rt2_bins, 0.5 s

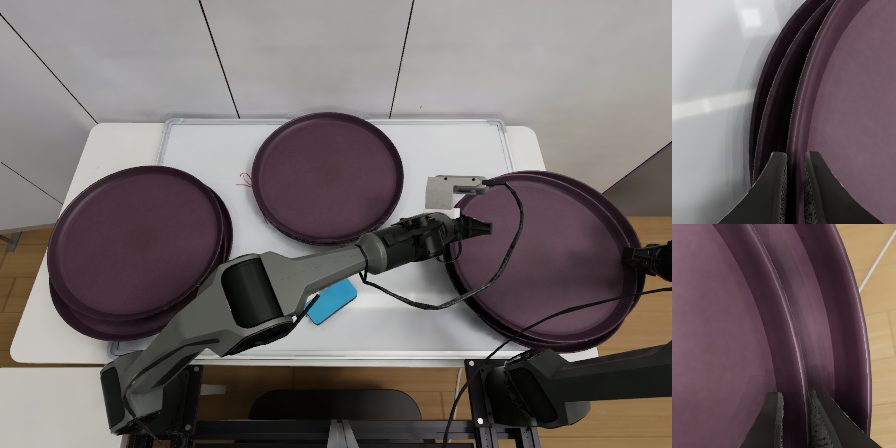R 218 -572 111, 41 9 -91, -17 -97 -17, 11. L 304 -240 107, 44 -49 -75, -27 -87 41, 6. Camera -1 -2 761, 42 -1 -91, -2 -100 0

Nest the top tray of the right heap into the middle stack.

0 129 131 145 128 128 128 255 130 131 146 128 128 128 255
